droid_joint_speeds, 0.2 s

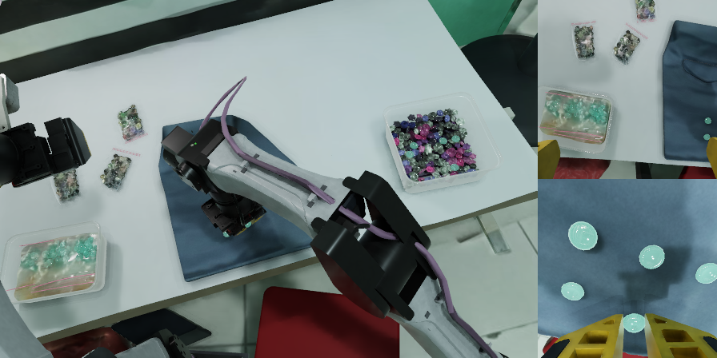R joints 55 135 118 -75 0 15, 257 139 48, -2 -3 -100, 64 -77 1, 13. L joints 34 77 98 -84 5 10, 239 372 304, 43 19 -88, 38 -92 -1, 94. Camera 3 -3 725, 45 14 -88, 6 -99 -12

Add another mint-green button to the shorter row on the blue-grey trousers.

[0.01, 0.01, -0.11, 0.12, 0.00, 0.01, 0.91, 0.00, 0.00, 0.00, 0.00, 0.00, 0.00, 0.00]
